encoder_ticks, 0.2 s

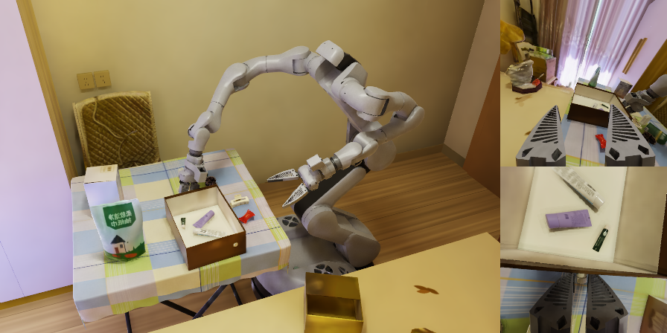R joints 31 -26 -111 -74 22 -29 38, 642 -73 22, 28 16 -95, 93 19 31, 32. L joints 126 -16 -8 -165 -16 24 -14, 345 247 237, 94 -3 -34, 8 -95 30, 119. Camera 910 1480 1286, -29 -77 -56, -94 35 0
2406,1751,788,1207,2295,1720,2486,32,3478,1861,1960,166,1871,2316,1893,119

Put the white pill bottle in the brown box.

2407,1753,789,1206,2295,1718,2487,23,3478,1861,1960,166,1871,2316,1893,119
